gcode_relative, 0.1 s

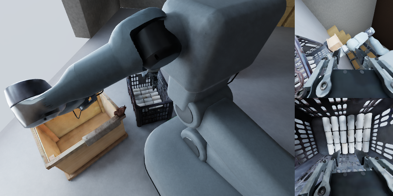R 358 -31 158, 1 6 -100, 96 -28 -1, 49. L 384 158 397, 21 -96 16, -52 3 85, 48. Camera -273 395 906, 56 -34 -75, -52 -85 -1

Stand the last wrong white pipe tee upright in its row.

T1 G91 G1 X4.7 Y9.2 Z18.4 A1.4 B0.0 C0.1 S80.3
T2 G91 G1 X0.0 Y0.0 Z0.0 A0.0 B0.0 C0.0 S47.7
